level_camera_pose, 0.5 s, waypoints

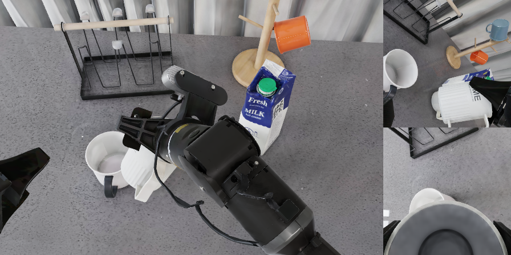R -44 469 281, -34 75 56, 89 45 -8, 78. L -212 421 190, 44 38 81, 55 -83 9, 99. Camera 683, 0 85 53, 100 0 0
R489617320466575556589545492078 L447605298544538581555417509099

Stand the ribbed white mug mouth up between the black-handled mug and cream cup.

R491635333496569572600500505037 L446608298542541581560421509100
